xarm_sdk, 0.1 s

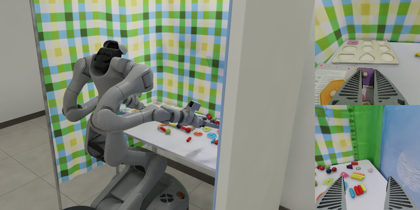R 326 -421 176, 88 -32 -35, -35 -94 -2, 119. L 471 205 57, 84 7 -54, 8 -100 0, 32. Camera -1012 -1138 825, 72 60 -34, 64 -77 0
right.set_servo_cartesian([326.3, -420.7, 175.7, -177.1, -69.5, -23.0])
right.set_gripper_position(843)
left.set_servo_cartesian([471.2, 204.9, 57.1, 179.9, -57.1, 4.6])
left.set_gripper_position(228)

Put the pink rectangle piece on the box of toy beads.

right.set_servo_cartesian([326.4, -420.5, 175.7, -177.1, -69.5, -23.0])
left.set_servo_cartesian([471.2, 205.1, 57.2, 180.1, -57.2, 4.4])
left.set_gripper_position(241)
